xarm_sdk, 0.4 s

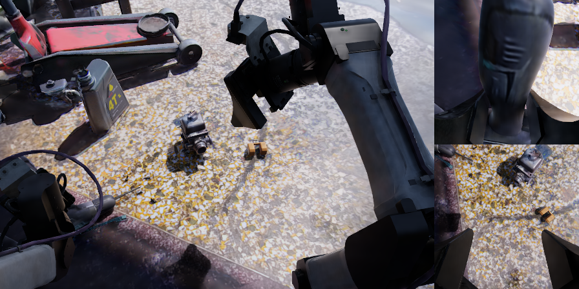R 299 -190 301, 57 48 -66, 64 -77 -1, 87. L 364 245 98, 88 36 -32, 43 -89 16, 44. Camera -123 7 750, 60 -20 -77, -31 -95 0
right.set_servo_cartesian([298.9, -190.4, 301.3, -179.4, -48.7, 39.3])
right.set_gripper_position(847)
left.set_servo_cartesian([363.6, 245.4, 98.1, 153.3, -68.9, 50.7])
left.set_gripper_position(433)

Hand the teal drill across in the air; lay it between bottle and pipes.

right.set_gripper_position(849)
left.set_servo_cartesian([387.0, 266.8, 91.0, 146.3, -64.9, 66.4])
left.set_gripper_position(0)
